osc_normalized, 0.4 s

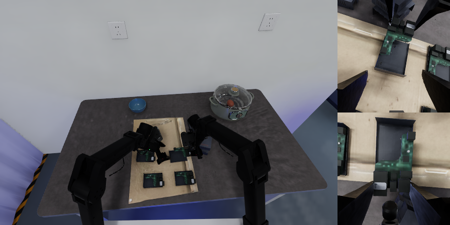R 377 -106 54, -2 26 -97, 100 9 1, 56. L 365 25 73, 6 -68 -73, -94 -28 19, 86. Camera -43 28 837, 67 -3 -74, -6 -100 -1

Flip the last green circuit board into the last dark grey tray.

[-0.004, 0.002, 0.008, 0.015, 0.014, 0.001, 0.65, 0.005, -0.006, -0.070, 0.131, -0.156, -0.210, -0.90]
